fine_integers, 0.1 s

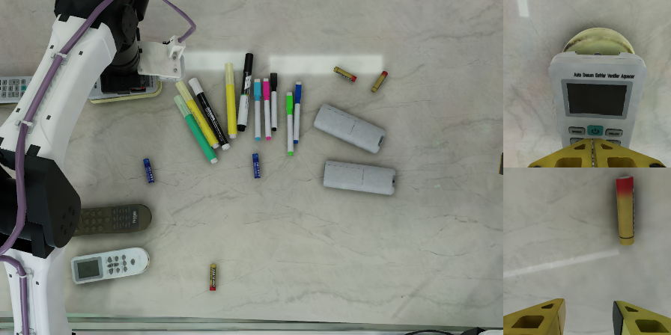R 299 -431 56, -6 -1 -100, -24 -97 2, 27. L 468 225 58, 7 19 -98, -99 -10 -9, 0. Camera 151 -1 847, 20 1 -98, 0 -100 -1
29907,-43071,5575,30996,-3729,-885,2739,46811,22463,5819,-22022,19710,1099,0

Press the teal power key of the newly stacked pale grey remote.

31964,-45394,5421,31385,-2768,-256,2832,46811,22463,5819,-22022,19710,1099,0
